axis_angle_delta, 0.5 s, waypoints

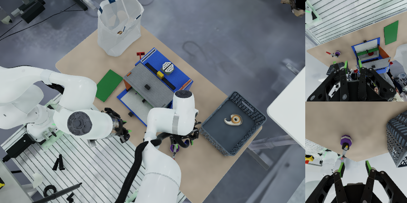R 430 -316 131, -28 -40 -87, 83 -56 -1, 68. L 284 -72 293, 27 -10 -96, 33 94 0, 37. Camera 255 -259 1183, 21 20 -96, 68 -73 0

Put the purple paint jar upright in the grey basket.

right position: -0.8 0.4 -1.4; rotation: -0.05 0.08 -1.00 6.1; gripper: 6.7
left position: 0.1 -1.4 0.0; rotation: -0.01 -0.18 -0.98 5.7; gripper: 3.7
